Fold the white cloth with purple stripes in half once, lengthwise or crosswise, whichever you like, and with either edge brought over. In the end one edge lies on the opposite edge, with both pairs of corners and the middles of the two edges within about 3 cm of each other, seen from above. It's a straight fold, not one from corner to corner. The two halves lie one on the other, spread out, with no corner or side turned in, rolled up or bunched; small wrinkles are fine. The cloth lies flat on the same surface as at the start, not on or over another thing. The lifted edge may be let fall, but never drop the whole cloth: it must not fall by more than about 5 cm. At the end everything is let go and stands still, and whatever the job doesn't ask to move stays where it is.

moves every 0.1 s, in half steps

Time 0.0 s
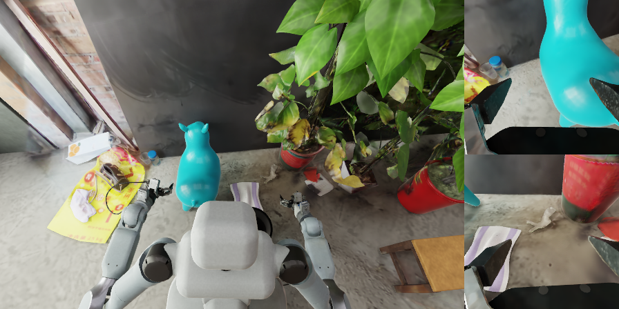C561 R585846384481553582597500523102e599782235 L412809385520558579596503474102e382768236

R476514509493502500489
R451530520486504501489
R441524525487504502492
R443526526486504501485
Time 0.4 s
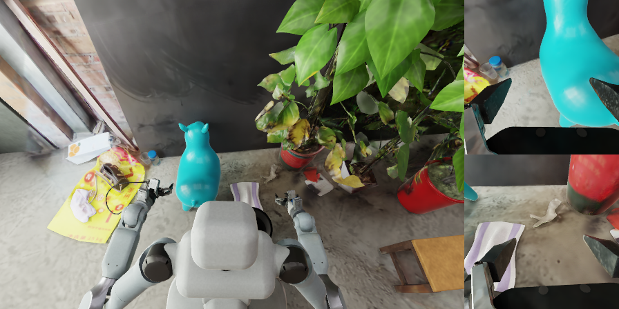C561 R577852386484562577598502520089e597787241 L412809385520558579596503474102e382768236

R443532526483504501487e492532556
R444528527486502501491e498524555
R449536523484502500485
R449544523481506500487
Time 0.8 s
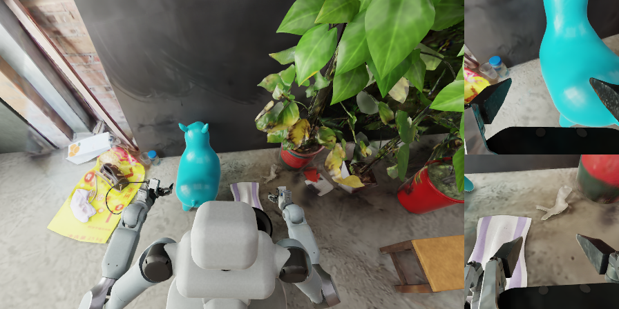C561 R567860390486571569599504516072e595792252 L412809385520558579596503474102e382768236

R450538522483506501491
R455540522483504501483e557484592
R460552520479502499485
R464548518480502498490
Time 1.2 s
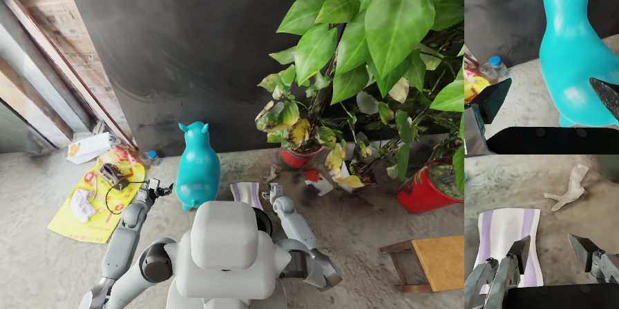C561 R558869394487580559599508510053e600792269 L412809385520558579596503474102e382768236

R468550516479504499483e518488595
R475552515480504498485
R481548517483504497490
R485528510489502498500e507488555
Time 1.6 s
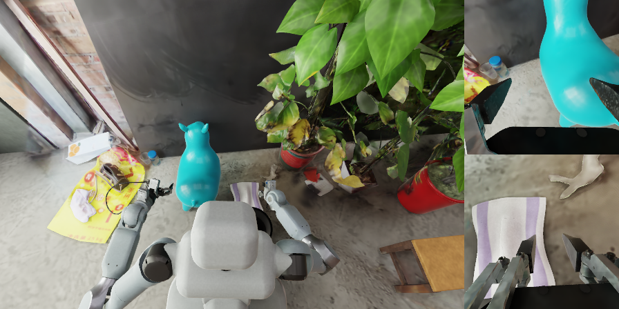C561 R552879396489587548599509506038e601792283 L412809385520558579596503474102e382768236

R493524508491502499485e507488546
R499526506491502499485
R497526505491502499490
R494522503491502499500e499492537
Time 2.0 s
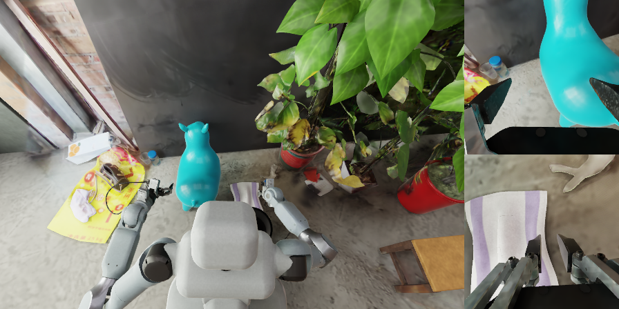C561 R551884397489590542599510503024e601791290 L412809385520558579596503474102e382768236

R495516504494502499500e509484540
R500512507497500498500
R500514504497500498500
R498516503496502500500
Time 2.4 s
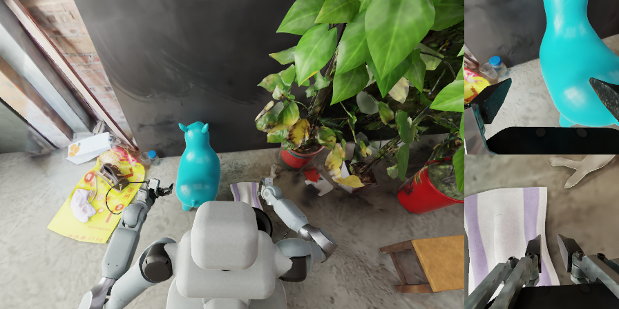C561 R550887397491592539600509502024e601789296 L412809385520558579596503474102e382768236

R494514503493502500500e506482536
R499508502e519472539
R508498507
R505500503
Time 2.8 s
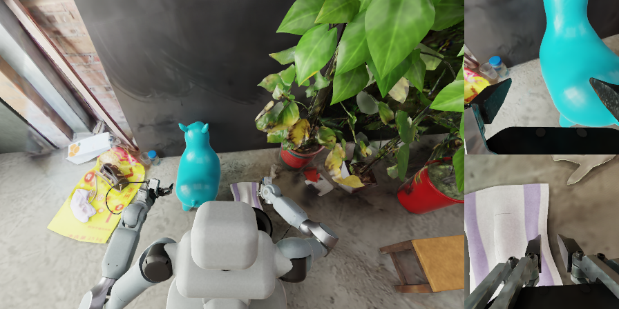C561 R550888397491593536600510501024e602786300 L412809385520558579596503474102e382768236

hold
hold
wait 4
R498518499
R496532500
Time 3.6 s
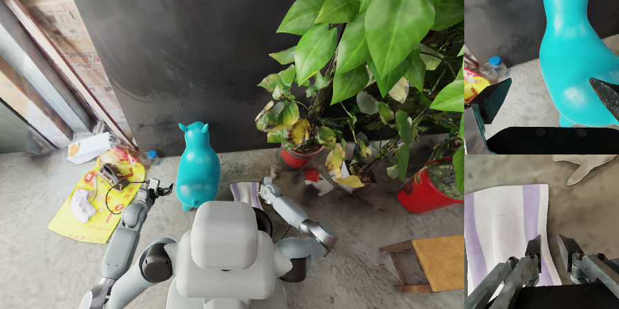C561 R550890398491592537600509501024e602786301 L412809385520558579596503474102e382768236

R496536495
R497528498e504486525
R500522500e509480528
R506516501
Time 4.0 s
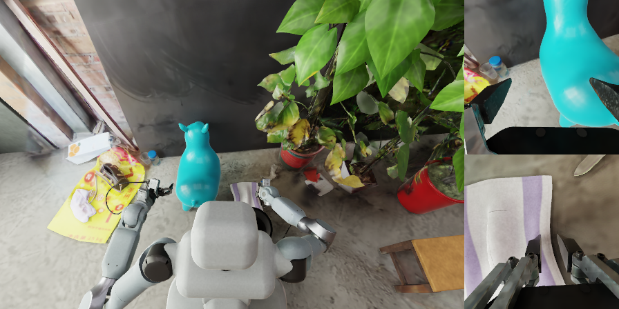C561 R548896398491593537600510501024e601785305 L412809385520558579596503474102e382768236

R505512499
R501512498
R496512500e502488520
R496514500e505486524
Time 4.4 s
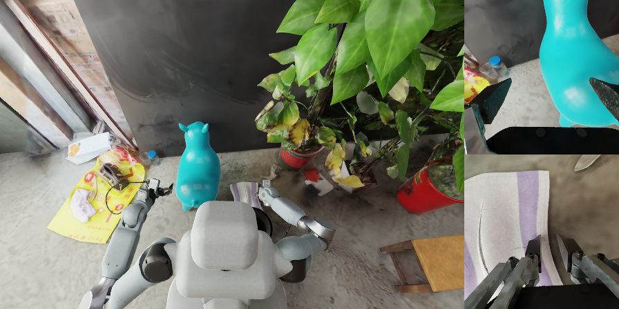C561 R548898397491593537600510501024e601784307 L412809385520558579596503474102e382768236

R502512501
R503508499501500498476
R499504497500500500476
R500504496500498500487
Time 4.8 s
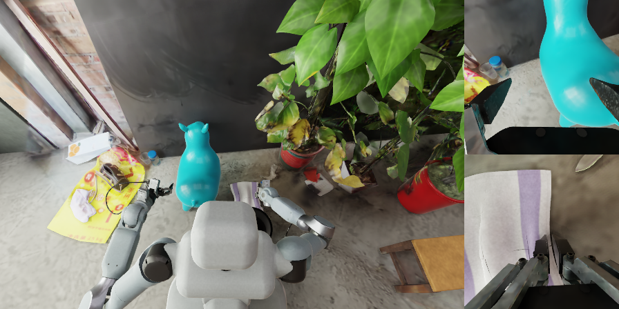C561 R548899398491592537600509501009e601784308 L412809385520558579596503474102e382768236

R502504497500500500492
R502502497500500500492
R502502497498500499492
R502502497
hold
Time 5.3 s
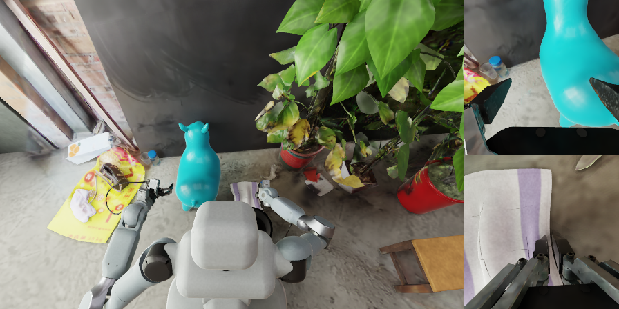C561 R548899398491592537600509501009e601784308 L412809385520558579596503474102e382768236

hold
hold
R494466510505498499492
R488432523511498497492
R468416527513496498492
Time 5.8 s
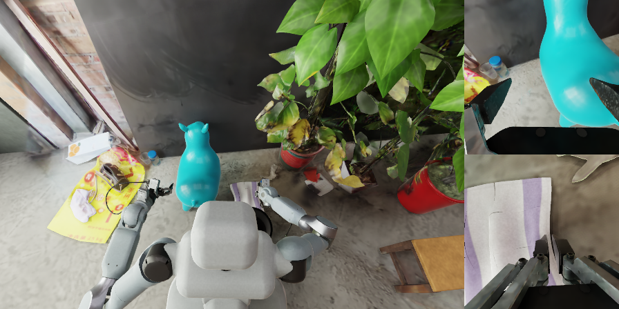C561 R548892399493591540600507502009e603782308 L412809385520558579596503474102e382768236

R451416524512492500492
R430428512509488501492e506482522
R425438505507488500492e498486527
R421458500504486498492
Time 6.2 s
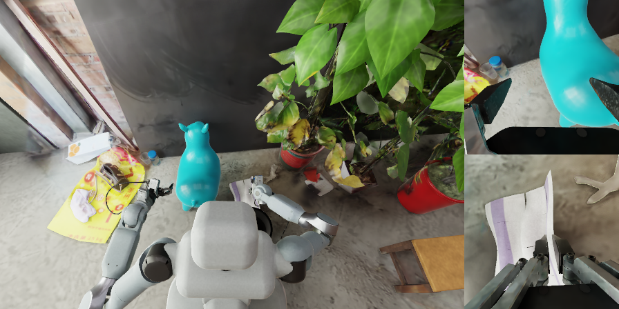C561 R536880401491589544599505510009e603780311 L412809385520558579596503474102e382768236

R418476498501486498492
R435486496500490500492
R441500498498492499492e473496538
R436512499495492497492e462496549
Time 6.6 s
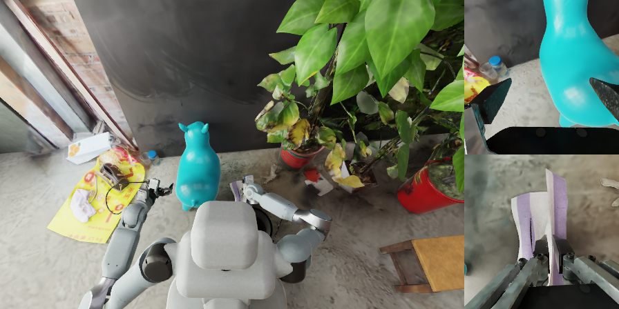C561 R522879399489590542599504516009e598781316 L412809385520558579596503474102e382768236

R443510501498492496492
R453522500496494495492
R461536500493496496492
R458534501492496498492e455496541
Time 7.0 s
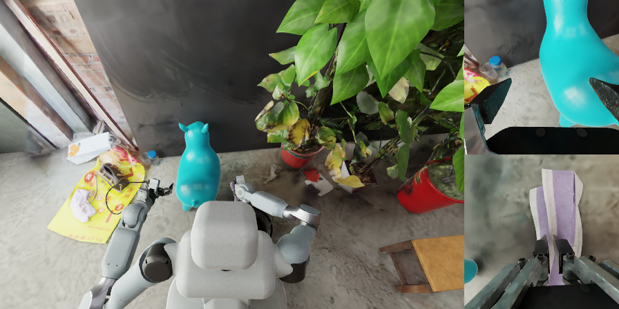C561 R512885398490592537598503520009e589783322 L412809385520558579596503474102e382768236

R480520502e476484537
R492516509
R490522506501500498492
R486522501
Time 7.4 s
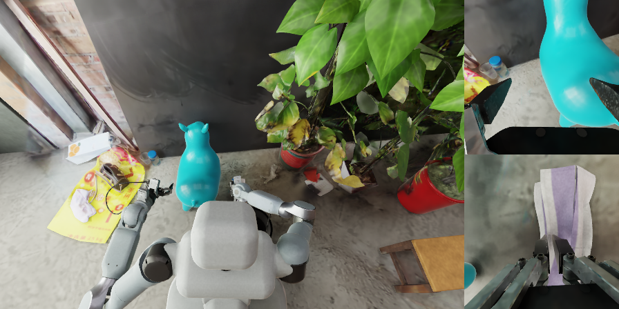C561 R509889399491593536598502521009e584782327 L412809385520558579596503474102e382768236

R488518500e483494518
R493516500e488490521
R492512505
R491510504501500498492
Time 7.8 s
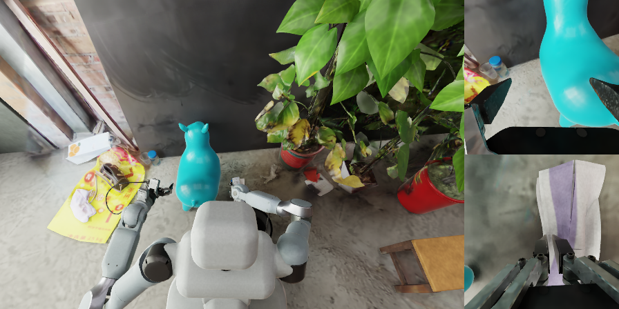C561 R508892398491593536598501520009e582782329 L412809385520558579596503474102e382768236

R492512502
R492512502
R496508500e494494510
Re498492511
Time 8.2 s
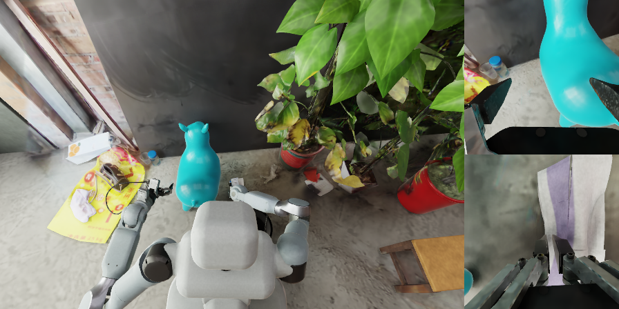C561 R507894398492593536598501520009e580782330 L412809385520558579596503474102e382768236

hold
hold
hold
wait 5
R497496501500500500516
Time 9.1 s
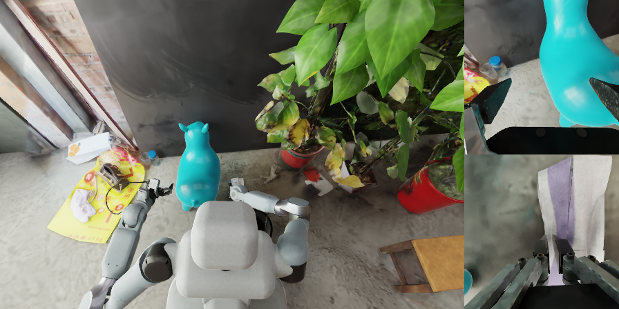C561 R507894398492593536598501520010e580781331 L412809385520558579596503474102e382768236

R493494500500500500516
R495478501500500500519
R497462501500500500510
R509434505502500501515
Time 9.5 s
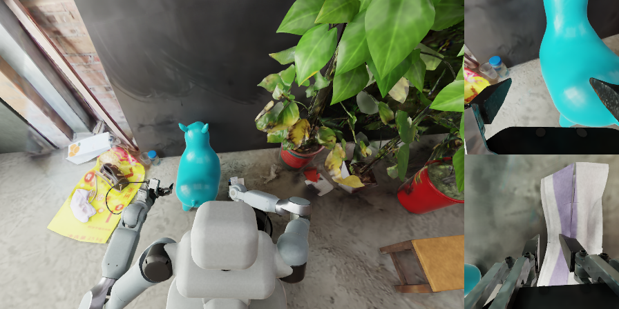C561 R506889398492593536598501520031e582779331 L412809385520558579596503474102e382768236

R516416505502500501512e546462513
R530410508502498501518e554452511
R541414510503498499513
R560430508501500498517
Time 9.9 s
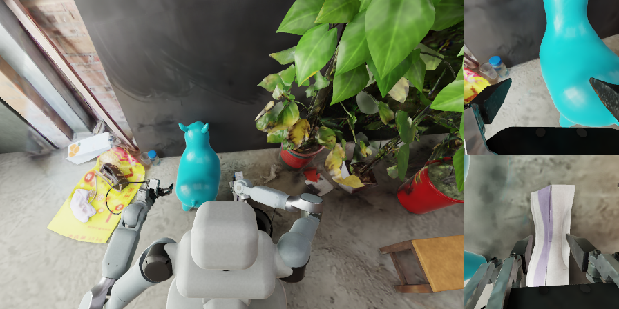C561 R514873399492593536598501520051e593772332 L412809385520558579596503474102e382768236

R565436508500498500512
R543462507500500500507
R510486506e511482504
R495498497e500490507
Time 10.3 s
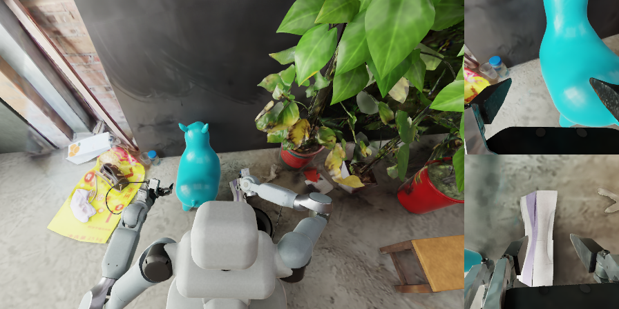C561 R521867400492593536598501520060e599767331 L412809385520558579596503474102e382768236

hold
hold
hold
hold
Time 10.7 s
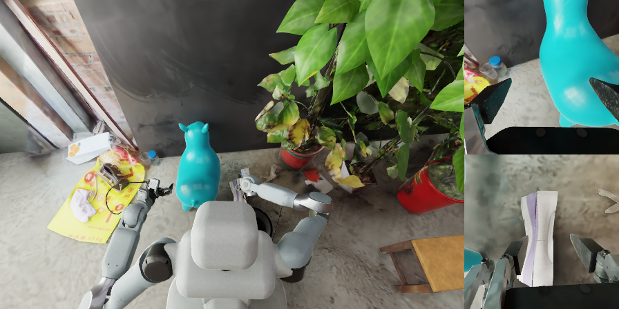C561 R520867400492593536598501520060e599766331 L412809385520558579596503474102e382768236

hold
hold
hold
hold
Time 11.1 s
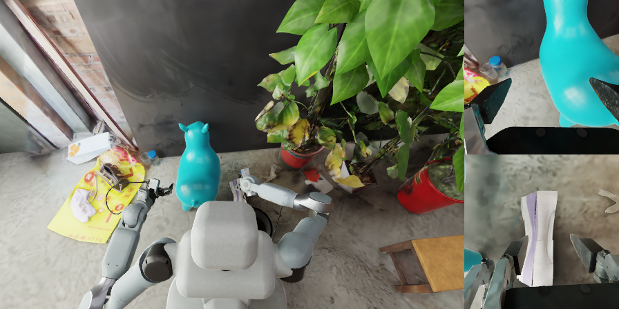C561 R520867400492593536598501520060e599766331 L412809385520558579596503474102e382768236

hold
hold
hold
hold
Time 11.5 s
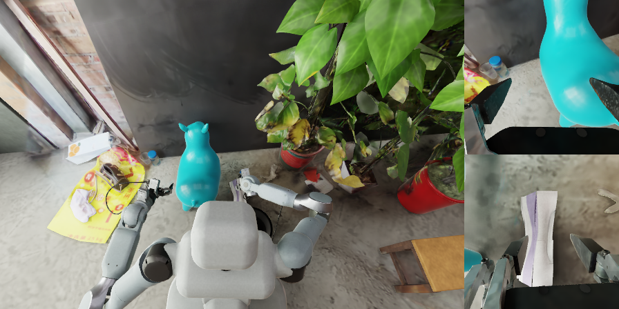C561 R520867400492593536598501520060e599766331 L412809385520558579596503474102e382768236

done
